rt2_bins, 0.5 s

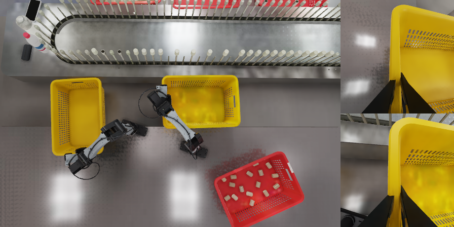R 262 89 239, 56 11 -82, 35 -93 11, 9. L -274 497 152, 0 63 -78, 88 36 29, 9. Camera -1 -17 1532, 13 2 -99, 33 -94 2

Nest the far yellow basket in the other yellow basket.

0 115 161 102 127 128 126 255 155 116 178 137 89 125 255
